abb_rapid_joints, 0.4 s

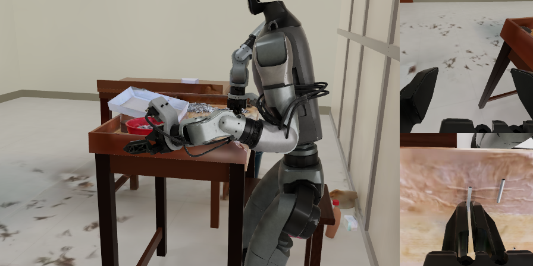R joints -40 -96 63 -27 -61 -38 31, 131 -244 20, 0 0 -100, -6 100 0, 2. L joints -3 7 31 -31 -1 37 -44, 287 214 84, 92 -24 -30, -24 -97 4, 82. Camera -68 1071 367, 23 -93 -27, -97 -24 1
T_ROB_R: MoveAbsJ [-39.5,-96.3,63.0,-27.0,-61.5,-38.5,31.0], vmax, fine, tool0;
T_ROB_R: g_MoveTo 2.3;
T_ROB_L: MoveAbsJ [-3.1,6.6,30.7,-30.7,-1.1,36.5,-43.6], vmax, fine, tool0;
T_ROB_L: g_MoveTo 81.8;

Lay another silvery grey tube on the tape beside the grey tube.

T_ROB_R: MoveAbsJ [-37.9,-96.0,64.1,-27.0,-64.6,-37.8,29.8], vmax, fine, tool0;
T_ROB_R: g_MoveTo 0.0;
